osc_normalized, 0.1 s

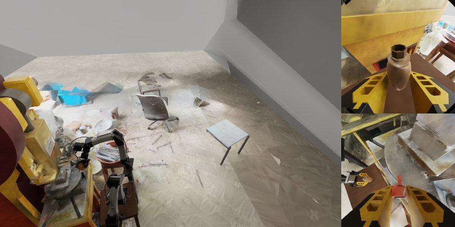R 337 -111 919, 25 64 -73, 95 -30 6, 24. L 136 11 641, 88 -28 -39, -29 -96 3, 39. Camera -389 788 2108, -3 -82 -58, -100 3 0

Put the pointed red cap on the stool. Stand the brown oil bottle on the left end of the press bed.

[-0.045, 0.012, -0.018, 0.035, -0.005, 0.031, 0.57, 0.023, -0.033, 0.063, 0.019, 0.038, -0.069, 0.24]
